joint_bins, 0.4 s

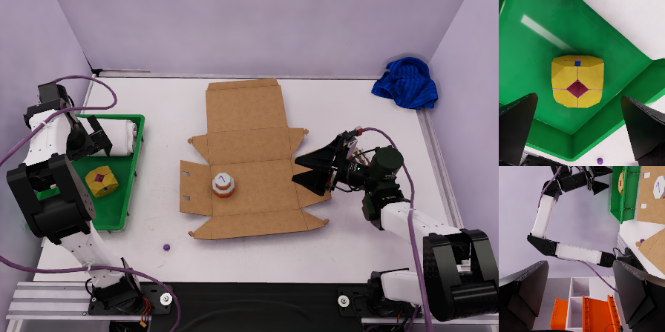R joints 9 73 25 46 -58 90, 257 -103 220, 40 92 -1, -3 0 -100, 72. L joints 22 104 85 -53 -4 -13, 345 456 104, 27 19 -94, 59 -81 0, 92. Camera -178 9 943, 52 1 -85, 1 -100 0

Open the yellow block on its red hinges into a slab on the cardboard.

128 128 128 128 128 128 198 129 133 115 146 128 130 255
